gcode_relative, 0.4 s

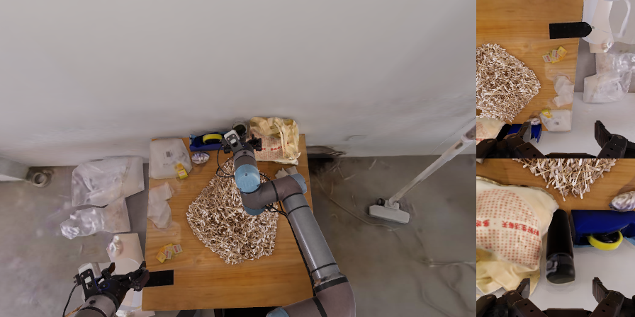R 825 1 245, 71 3 -70, -4 100 1, 87. L 374 358 405, 46 -2 -89, 1 100 -2, 88. Camera 467 25 1280, 25 -1 -97, -3 -100 0

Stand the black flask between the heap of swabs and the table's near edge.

T1 G91 G1 X6.9 Y1.7 Z-7.8 A-0.1 B0.0 C-1.0 S68.6
